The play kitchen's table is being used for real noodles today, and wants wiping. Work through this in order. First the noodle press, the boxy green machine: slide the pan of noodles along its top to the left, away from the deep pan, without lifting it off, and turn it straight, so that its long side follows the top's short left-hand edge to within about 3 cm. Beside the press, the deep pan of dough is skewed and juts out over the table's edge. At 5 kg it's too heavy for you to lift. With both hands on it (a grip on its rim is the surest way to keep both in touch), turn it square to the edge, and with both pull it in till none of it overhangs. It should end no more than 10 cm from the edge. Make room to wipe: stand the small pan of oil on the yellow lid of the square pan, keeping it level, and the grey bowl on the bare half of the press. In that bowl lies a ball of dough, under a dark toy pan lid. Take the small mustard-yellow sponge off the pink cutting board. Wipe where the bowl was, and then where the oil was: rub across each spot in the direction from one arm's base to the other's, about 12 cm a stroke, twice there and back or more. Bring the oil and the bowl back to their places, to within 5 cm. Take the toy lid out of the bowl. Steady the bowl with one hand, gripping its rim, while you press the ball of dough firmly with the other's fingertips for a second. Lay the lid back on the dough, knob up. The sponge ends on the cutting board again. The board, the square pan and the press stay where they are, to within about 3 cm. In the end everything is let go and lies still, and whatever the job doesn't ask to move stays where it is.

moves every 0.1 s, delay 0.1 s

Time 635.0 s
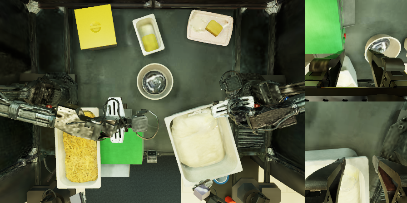C593 R569675235497598520597498523048 L475665227523597505499495600046

R511495465496499499500 L540499503499492492500
R510496465496498499500 L540498503498492491500
R511498465496498499500 L540498504498492491500
R511499465496499499500 L540498505499492491500
R511499464496499498500 L540497504499492492500
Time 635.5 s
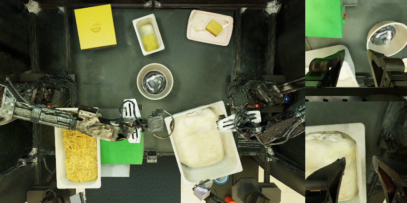C593 R575674220498599515597498524048 L490668226530595507493495600046

R510499464496498498500 L540497504499492492500
R511499464496498499500 L540497505498492491500
R511499464496499499500 L540496505498492491500
R511500463496499499500 L541495506498492491500
R511500463495499499500 L540495506499492491500
